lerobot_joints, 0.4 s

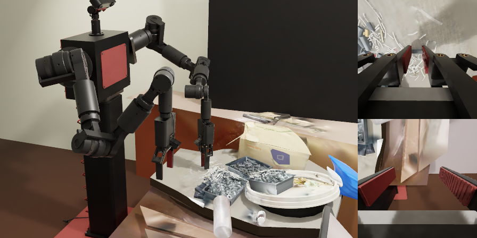R joints -71 62 126 -111 44 143 16, 433 -435 217, -2 1 -100, -1 -100 -1, 86. L joints 16 88 -15 -58 -72 78 59, 440 55 26, 1 1 -100, -69 72 0, 22. Camera 937 -1676 912, -32 88 -34, 94 34 0
{"right_j1.pos": -70.6, "right_j2.pos": 61.5, "right_j3.pos": 126.4, "right_j4.pos": -111.0, "right_j5.pos": 44.3, "right_j6.pos": 143.0, "right_j7.pos": 15.5, "right_grip.pos": 100, "left_j1.pos": 15.8, "left_j2.pos": 88.5, "left_j3.pos": -15.3, "left_j4.pos": -58.4, "left_j5.pos": -71.9, "left_j6.pos": 77.9, "left_j7.pos": 59.0, "left_grip.pos": 26}

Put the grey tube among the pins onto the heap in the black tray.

{"right_j1.pos": -70.6, "right_j2.pos": 61.5, "right_j3.pos": 126.4, "right_j4.pos": -111.0, "right_j5.pos": 44.3, "right_j6.pos": 143.0, "right_j7.pos": 15.5, "right_grip.pos": 100, "left_j1.pos": 9.3, "left_j2.pos": 85.8, "left_j3.pos": -19.0, "left_j4.pos": -54.8, "left_j5.pos": -76.9, "left_j6.pos": 83.8, "left_j7.pos": 65.6, "left_grip.pos": 19}
